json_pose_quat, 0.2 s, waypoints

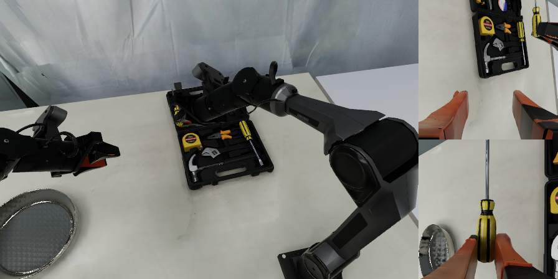R 374 -55 216, 38 62 -69, 6 -76 -65, 17. L 278 124 237, 32 -67 -67, -10 -73 68, 44. Camera -92 -15 717, 60 -15 -78, -21 -98 2
{"right": {"position": [0.374, -0.055, 0.216], "rotation": [0.344, -0.918, 0.038, -0.194], "gripper": 0.017}, "left": {"position": [0.278, 0.124, 0.237], "rotation": [0.370, 0.914, 0.012, 0.168], "gripper": 0.044}}

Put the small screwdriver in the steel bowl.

{"right": {"position": [0.336, -0.038, 0.231], "rotation": [0.391, -0.900, 0.044, -0.186], "gripper": 0.000}, "left": {"position": [0.275, 0.091, 0.249], "rotation": [0.425, 0.893, 0.026, 0.144], "gripper": 0.045}}
